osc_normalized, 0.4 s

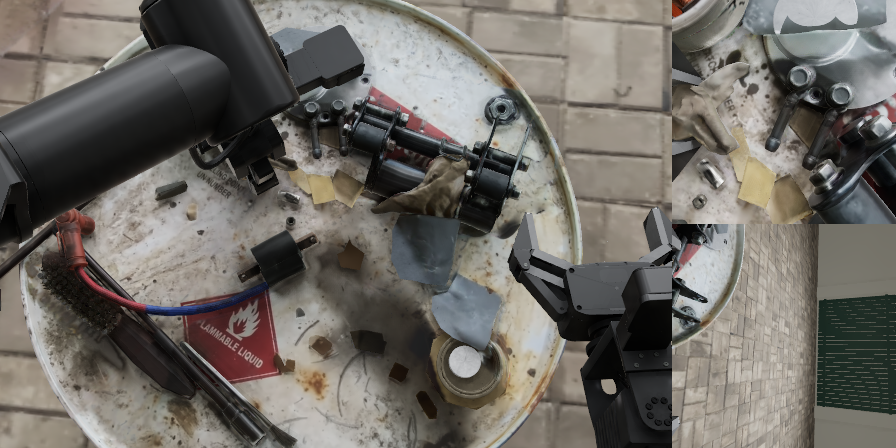R 467 -226 159, 95 15 -27, 15 -99 -2, 107. L 520 98 24, 0 0 -100, -81 -59 0, 40. Camera 211 -27 933, 27 3 -96, 11 -99 0

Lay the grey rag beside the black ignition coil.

[0.000, 0.000, 0.000, 0.000, 0.000, 0.000, -1.00, 0.003, -0.004, -0.040, -0.002, -0.004, -0.009, 0.02]
